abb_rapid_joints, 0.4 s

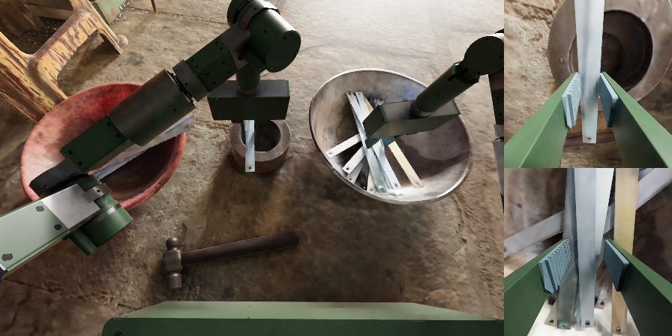R joints 138 -83 -108 -76 20 114 10, 538 -253 81, 12 2 -99, 14 -99 0, 40. L joints -135 -100 144 -72 -31 106 -58, 544 80 112, 2 -1 -100, 1 -100 1, 21. Camera 226 71 579, 43 1 -90, 1 -100 0
T_ROB_R: MoveAbsJ [138.1,-82.6,-108.2,-76.3,20.0,113.6,9.5], vmax, fine, tool0;
T_ROB_R: g_MoveTo 40.3;
T_ROB_L: MoveAbsJ [-135.3,-99.8,144.1,-72.4,-30.9,105.5,-58.1], vmax, fine, tool0;
T_ROB_L: g_MoveTo 21.1;

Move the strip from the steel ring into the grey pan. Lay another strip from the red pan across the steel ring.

T_ROB_R: MoveAbsJ [138.2,-82.6,-108.2,-76.0,20.1,113.5,9.5], vmax, fine, tool0;
T_ROB_R: g_MoveTo 39.8;
T_ROB_L: MoveAbsJ [-135.4,-101.1,144.7,-69.8,-30.5,104.0,-57.6], vmax, fine, tool0;
T_ROB_L: g_MoveTo 0.0;
